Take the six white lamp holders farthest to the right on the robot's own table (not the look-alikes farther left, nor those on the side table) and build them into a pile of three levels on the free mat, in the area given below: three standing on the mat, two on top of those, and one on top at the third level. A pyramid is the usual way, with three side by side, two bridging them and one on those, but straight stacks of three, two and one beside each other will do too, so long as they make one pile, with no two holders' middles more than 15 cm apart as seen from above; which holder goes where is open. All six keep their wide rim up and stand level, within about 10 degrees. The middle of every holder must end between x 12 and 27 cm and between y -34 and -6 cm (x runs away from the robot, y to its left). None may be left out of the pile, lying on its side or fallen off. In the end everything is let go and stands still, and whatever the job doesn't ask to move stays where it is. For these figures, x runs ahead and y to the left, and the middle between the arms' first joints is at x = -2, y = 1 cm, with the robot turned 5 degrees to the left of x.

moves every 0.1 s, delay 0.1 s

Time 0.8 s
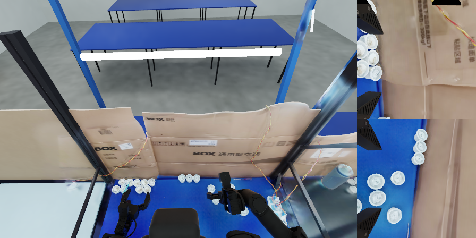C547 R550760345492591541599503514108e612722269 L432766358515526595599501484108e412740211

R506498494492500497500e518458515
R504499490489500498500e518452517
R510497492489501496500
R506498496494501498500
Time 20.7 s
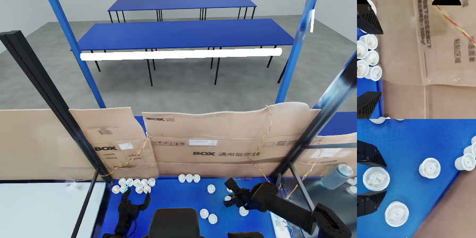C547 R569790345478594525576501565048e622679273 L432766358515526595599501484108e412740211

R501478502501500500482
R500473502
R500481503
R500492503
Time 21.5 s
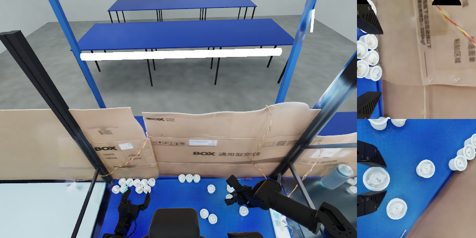C547 R569782346478594526576500565048e622672272 L432766358515526595599501484108e412740211

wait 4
R496498492
R491497483
R487499472
R485502467
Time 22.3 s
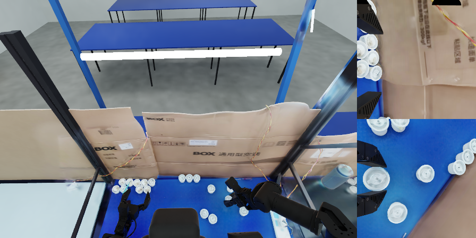C547 R566781340477594527576500565048e621669270 L432766358515526595599501484108e412740211

R485503467
R485503467
R484503466
R484503465
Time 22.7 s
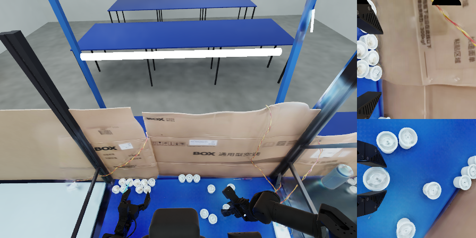C547 R560782328478594527576500565048e620663268 L432766358515526595599501484108e412740211

R484506465
R484509464
R485509465
R489514474
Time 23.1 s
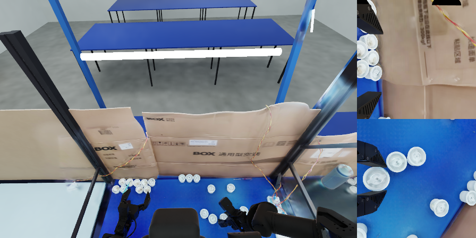C547 R554784315478594527576499565048e620663267 L432766358515526595599501484108e412740211

R493519482
R495517490
R499513495
R501507499499500499524
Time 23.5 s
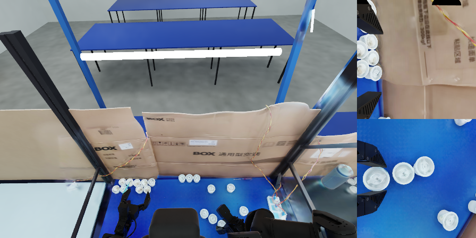C547 R552789311477594527576500565048e621667269 L432766358515526595599501484108e412740211

R501504498499500499524
R500500500500500500520
R500499499500500500509
R501489499
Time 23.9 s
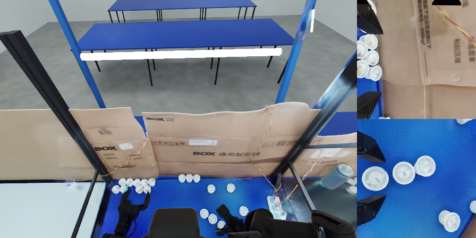C547 R552790311478594526576500565070e621667269 L432766358515526595599501484108e412740211

R500480500
R499474519
R497473534
R496481545503500500500e502511510
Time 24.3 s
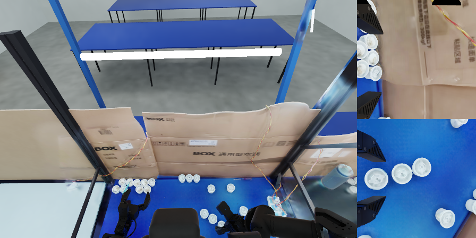C547 R551781315478595524576501564071e621665269 L432766358515526595599501484108e412740211

R495492545503500501500e505526514
R496499537
R495500537
R495501539
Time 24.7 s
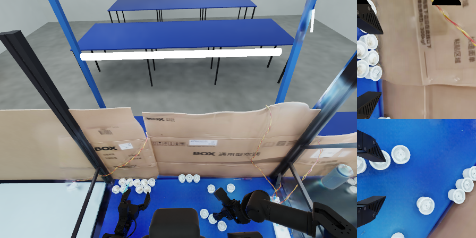C547 R550779331478594525576500565071e621677273 L432766358515526595599501484108e412740211

R494501537
R493500538502501501500
R493499540
R492499538
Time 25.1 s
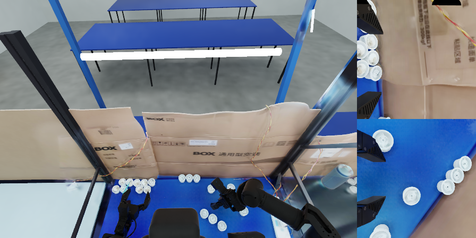C547 R548780345478594526576499565071e619699280 L432766358515526595599501484108e412740211

R493499535
R495501530
R496501525
R497501519500500501500e495502512
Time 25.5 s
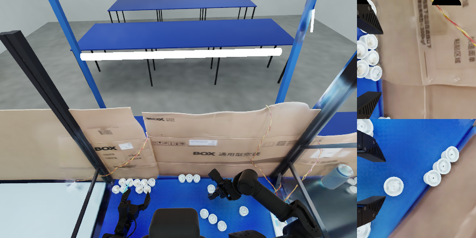C547 R546780356478594527576500564071e614709287 L432766358515526595599501484108e412740211

R497501515e497497509
R501501510
R500503507
R499505506
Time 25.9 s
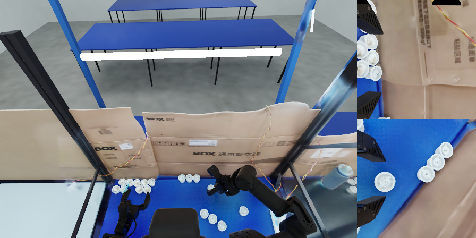C547 R545780361477593527576500564071e612710291 L432766358515526595599501484108e412740211

R499506506
R499506506e500496503
R499506506e501494504
R501505505
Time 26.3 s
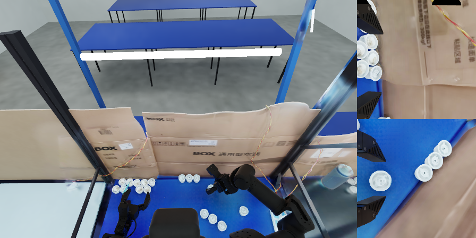C547 R544782363477593527576500565071e611710293 L432766358515526595599501484108e412740211

R501503503
hold
hold
hold
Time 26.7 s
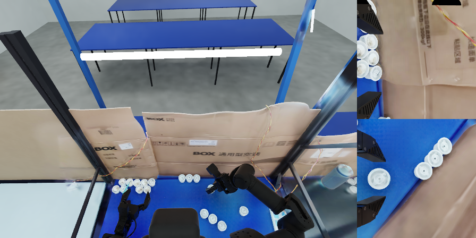C547 R544783364477593527576500564071e611710293 L432766358515526595599501484108e412740211

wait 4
R500508501
R499515501
R498519498
R498519497
R499514498500500501490
